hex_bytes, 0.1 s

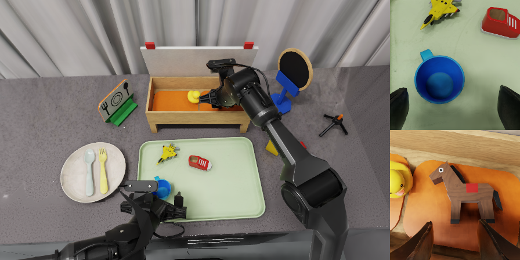R 82 589 476, -9 86 50, 99 0 16, 40. L -92 644 186, 13 77 62, 99 -8 -11, 84. Camera 722, -1 85 53, 100 1 0

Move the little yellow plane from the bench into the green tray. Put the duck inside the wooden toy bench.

8047FF7FD8008008009B37FC8007FE7F880780025F
